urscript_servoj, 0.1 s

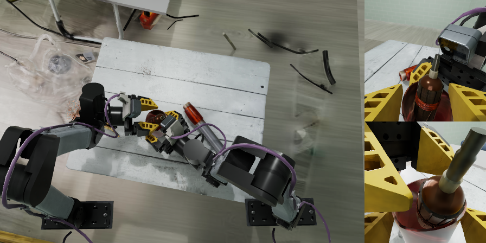R joints 59 121 33 77 12 3, 268 63 64, 68 71 -19, 72 -69 -1, 75. L joints -15 103 34 40 71 23, 280 71 109, 3 -99 -16, -99 -4 10, 52. Camera 49 -2 883, 27 -1 -96, -1 -100 1
servoj([1.0211, 2.1110, 0.5830, 1.3417, 0.2074, 0.0486]) # right
rq_move(50) # right
servoj([-0.2680, 1.8044, 0.5862, 0.7016, 1.2314, 0.3972]) # left
rq_move(112) # left

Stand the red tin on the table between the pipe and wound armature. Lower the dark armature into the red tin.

servoj([1.0227, 2.1087, 0.5833, 1.3357, 0.2103, 0.0416]) # right
rq_move(1) # right
servoj([-0.1895, 1.6932, 0.5696, 0.5026, 1.2454, 0.4833]) # left
rq_move(109) # left
